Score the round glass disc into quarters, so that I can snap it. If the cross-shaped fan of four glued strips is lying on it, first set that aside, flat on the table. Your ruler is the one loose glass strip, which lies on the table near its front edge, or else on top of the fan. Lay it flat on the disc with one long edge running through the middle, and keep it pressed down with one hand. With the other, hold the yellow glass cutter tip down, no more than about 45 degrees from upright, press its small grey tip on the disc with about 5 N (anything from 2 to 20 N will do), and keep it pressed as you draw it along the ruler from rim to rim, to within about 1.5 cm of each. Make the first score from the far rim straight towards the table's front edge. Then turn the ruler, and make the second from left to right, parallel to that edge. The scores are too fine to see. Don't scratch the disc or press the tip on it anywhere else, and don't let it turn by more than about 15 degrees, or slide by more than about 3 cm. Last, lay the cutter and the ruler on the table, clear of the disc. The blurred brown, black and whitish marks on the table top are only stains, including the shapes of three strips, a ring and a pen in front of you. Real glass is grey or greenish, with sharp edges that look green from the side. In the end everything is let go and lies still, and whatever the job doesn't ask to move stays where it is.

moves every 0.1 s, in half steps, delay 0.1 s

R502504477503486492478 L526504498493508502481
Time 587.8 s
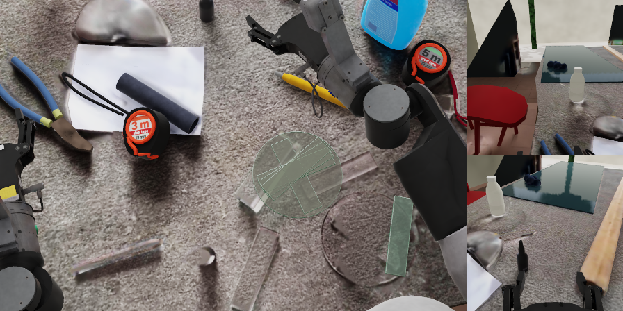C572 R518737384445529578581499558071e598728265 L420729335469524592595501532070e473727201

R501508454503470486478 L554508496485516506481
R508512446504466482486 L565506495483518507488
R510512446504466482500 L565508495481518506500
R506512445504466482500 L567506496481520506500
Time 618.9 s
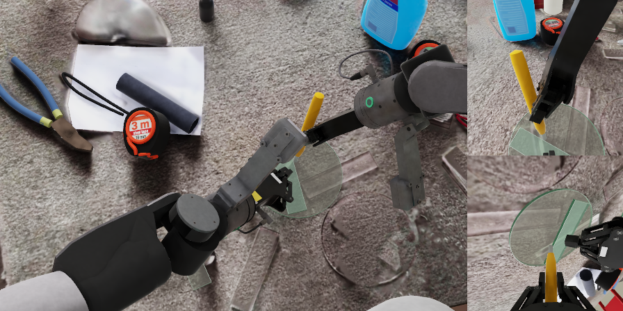C572 R531750335448585505425457451015e634659309 L526760325552570549568500427000e434676249

R507504479 L496510494
R507504479 L496510494
R507504481 L496510494
R507504481 L496510494
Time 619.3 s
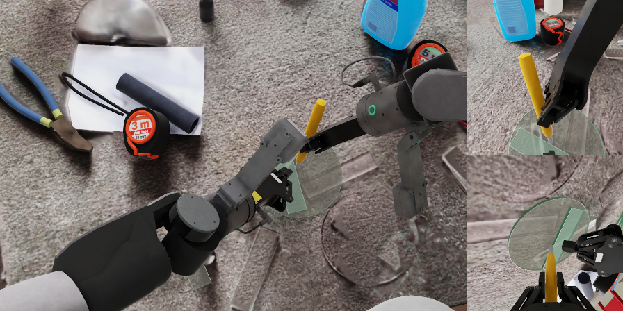C572 R531750333448585505425457451015e635659308 L526760325552570549568500427000e434676249

R507504481 L496510494
R507504479 L496510494
R507504479 L496510494
R507504479 L496510494
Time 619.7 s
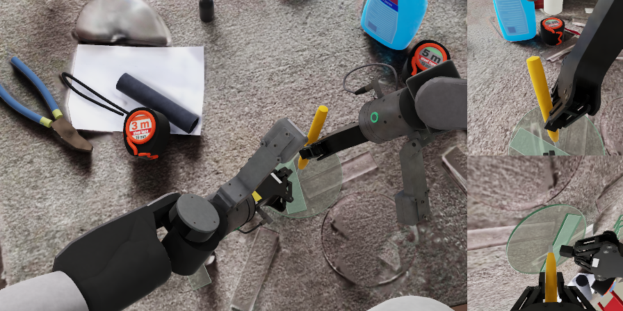C572 R532750330448585506425457451015e636659307 L526760325552570549568500427000e434676249

R507504481 L496510494
R507504481 L496510494
R507504481 L496510494
R505504479 L496510494
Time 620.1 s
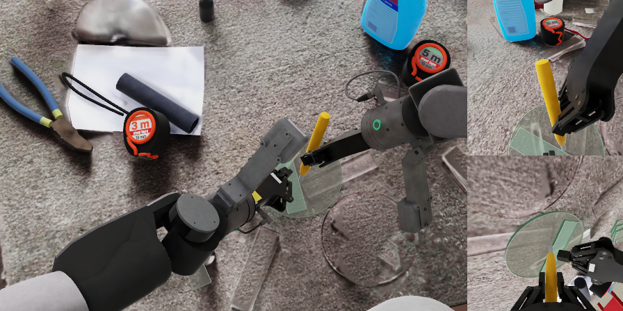C572 R532750328448585506425457451015e637659306 L526760325552570549568500427000e434676249

R505504479 L496510494
R505506479 L496510494
R506504477 L496510494
R507504475 L496510494
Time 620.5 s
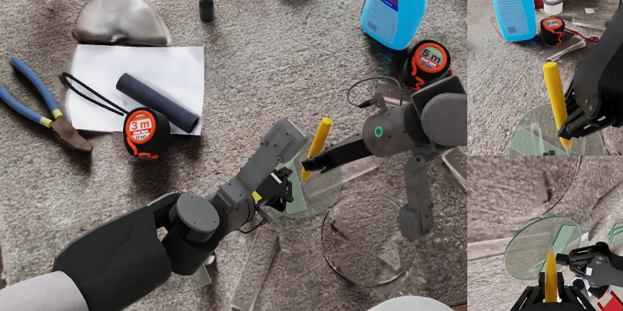C572 R533750326448585506424457451015e638660305 L526760325552570549568500427000e434676249

R506504477 L496510494
R507504479 L496510494
R507506479 L496510494
R507506479 L496510494
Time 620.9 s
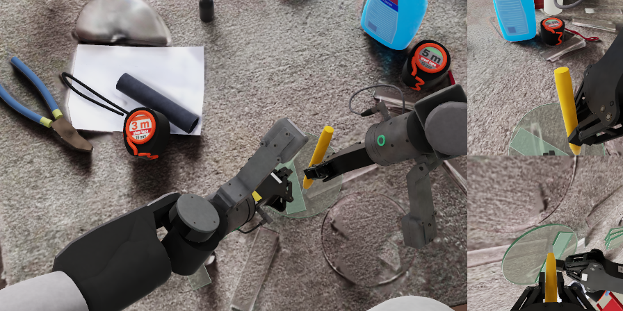C572 R533750323447585506425457451015e639660304 L526760325552570549568500427000e434676249

R508504477 L496510494
R508504477 L496510494
R507504479 L496510492
R507504481 L496510492
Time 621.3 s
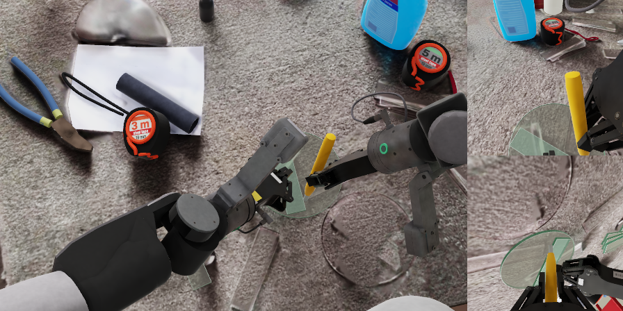C572 R534750320447585505425457451015e640660303 L526760325552570549568500427000e434676249

R507506479 L496510494
R507506479 L496510492
R508504477 L496510492
R508504477 L496510492
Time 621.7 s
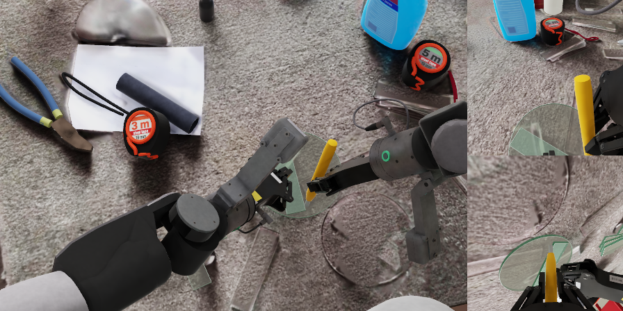C572 R534750317447585506425457451015e641660302 L526760325552570549568500427000e434676249

R507504486 L496510492
R505504491 L496510492
R506504496 L496510492
R506504496 L496510492
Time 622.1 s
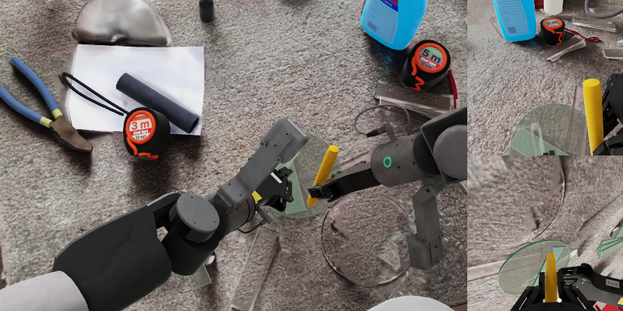C572 R535750316447585505425456451015e641660301 L526760325552570549568500427000e434676249

R506504496 L496510492
R506504496 L496510492
R506504496 L496510492
R503504497 L496510492
R503504497 L496510492
R503504497 L496510492
R503504497 L496510492
R503504497 L496510492
R503504497 L496510492
R503504497 L496510492
R503504497 L496510492
R503504497 L496510492
R503504497 L496510492
R503494497 L496510492
R505484498 L496510492
R509468511 L496488492
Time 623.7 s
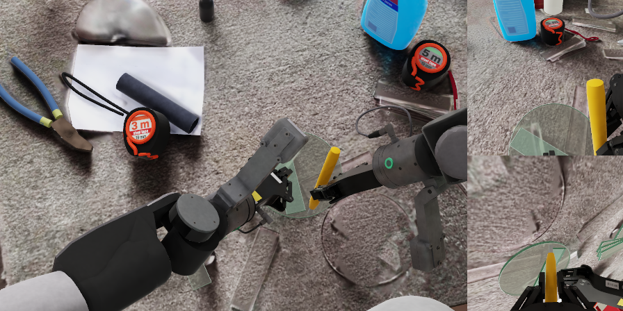C572 R536750315448586504424457451015e642659301 L526760325552570549568500427000e434676249

R509452529 L496466492
R503464527 L496468501
R497482516 L497480508
R494492504 L497496501
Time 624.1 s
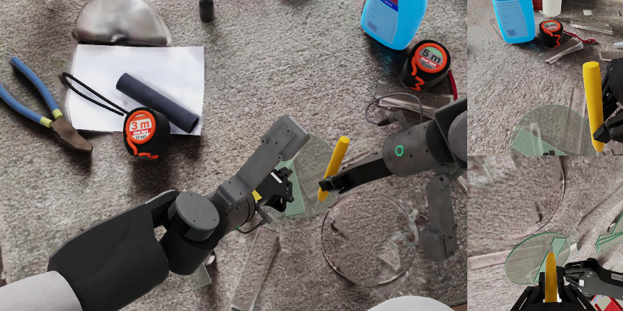C572 R538745317449586504424457451015e644659297 L525756324552571548568500427000e433674249

R494492504 L499496502
R496494505 L499496502
R496494505 L499496502
R497496503 L499496502
R497496503 L499496502
R497496503 L499496502
R499496504 L497498503
R499496504 L497498501
R497496503
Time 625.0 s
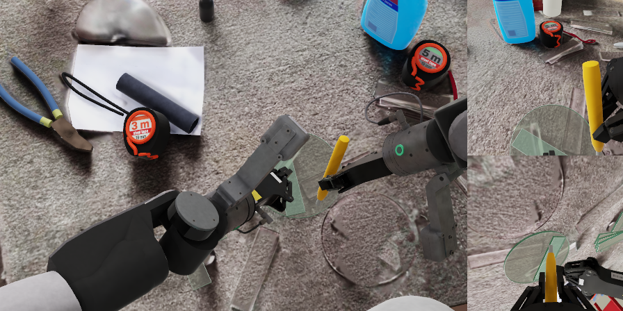C572 R538744317448586504424457451015e644658297 L525756324552571548568500427000e433674249

R497496503
R497496503
R496492518502494501490 L499500502501500498540
R497490533502488501490 L499500502501500498540
R495488545504486501490 L500500500495486502533
R495488545504486499490 L500500500488470504513
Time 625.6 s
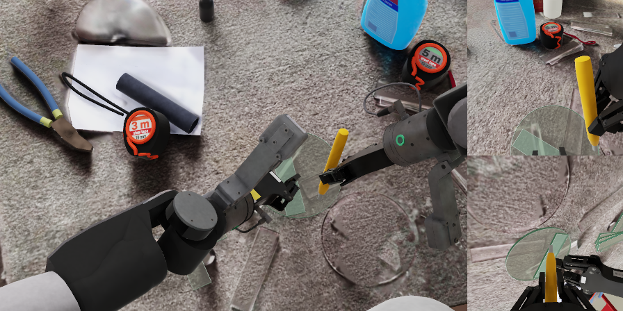C572 R538744320448586501427457447015e643658298 L524755324550571549570499429034e433674249

R495486545504486499490 L512496496487468502500
R493486544504486499490 L512498496487470502500
R494486542503486499490 L512498496486470504500
R494486542502486501490 L511496498488468504500
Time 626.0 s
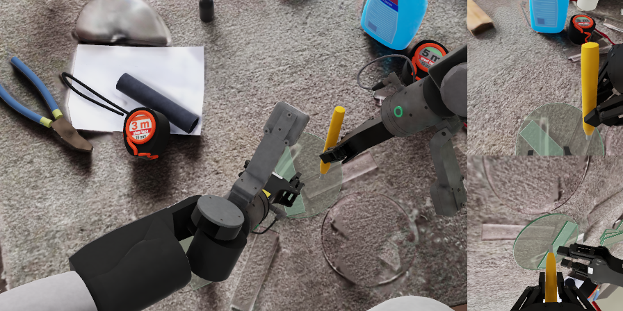C572 R538742328450586497433459439015e641658302 L523756324535578552586496448041e436679250

R495486545504486501490 L514496496489468502500e531540513
R496488543504486499490 L512498496487468502500e536542512
R494486542503486499490 L512502496487468502500
R493486540503486499490 L511502500487468502500
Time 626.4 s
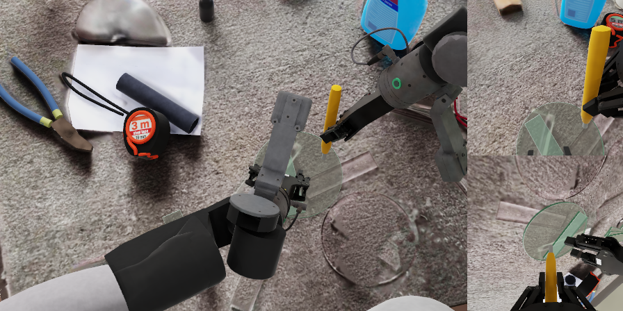C572 R539741335451587492439460431015e637657306 L524755324519584551596496472041e442685253

R492486542504486499490 L511502500487468502500
R493486540502486501490 L508502501489466502500
R494486540502486501490 L509504499487466502500
R494488540503488499490 L509504499486468504500e547492535
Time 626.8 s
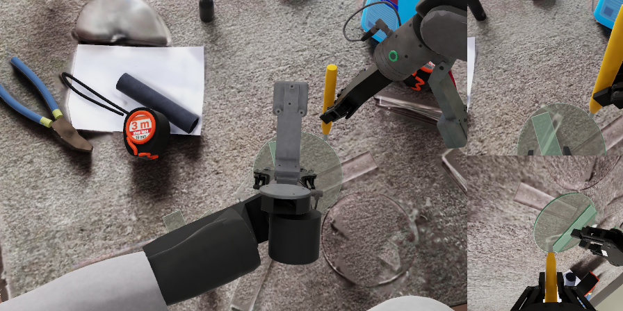C572 R538739342453588488446461425015e633657310 L524756323504589546600497497041e451689258

R493488538503488499490 L508502501488470504500e542478538
R493488533502488501490 L504498506492474506500
R493488527502492501490 L503500503493480502500
R495490520502494501490 L503506503497490501500
